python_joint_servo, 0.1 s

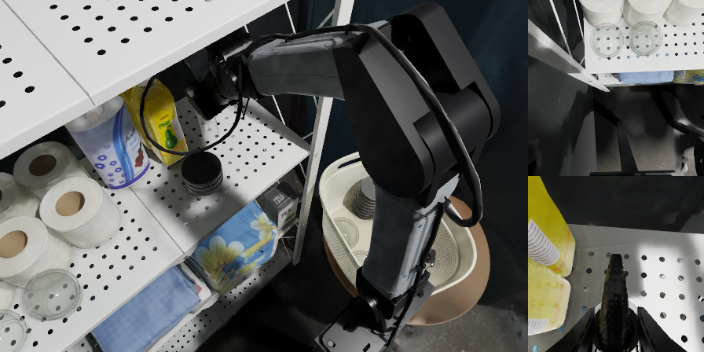R joints -5 104 69 -12 -7 -10, 485 -225 115, 69 7 -72, 12 -99 3, 26. L joints 21 63 90 -91 10 19, 194 247 309, 47 -2 -88, -1 -100 2, 98. Camera 38 2 599, 40 -35 -85, -66 -75 0
right.servo_j([-0.081, 1.819, 1.207, -0.203, -0.124, -0.170])
right.gripper.move(0.026)
left.servo_j([0.366, 1.101, 1.568, -1.585, 0.181, 0.324])
left.gripper.move(0.098)

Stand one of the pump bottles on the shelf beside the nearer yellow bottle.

right.servo_j([-0.078, 1.829, 1.215, -0.198, -0.160, -0.168])
right.gripper.move(0.020)
